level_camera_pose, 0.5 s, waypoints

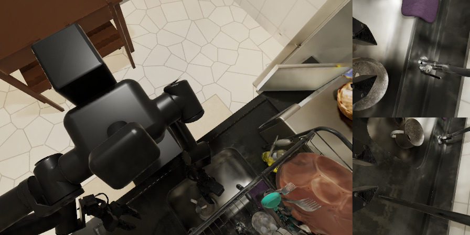R -190 1008 -197, 64 67 -38, -51 0 -86, 36. L 213 1106 -99, 47 71 -53, -68 -9 -73, 52. Camera 1181, 0 95 31, 100 0 0
R453752201564567462449500414036 L553777225547571447432491427052

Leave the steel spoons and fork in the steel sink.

L549783217528592471473479406037
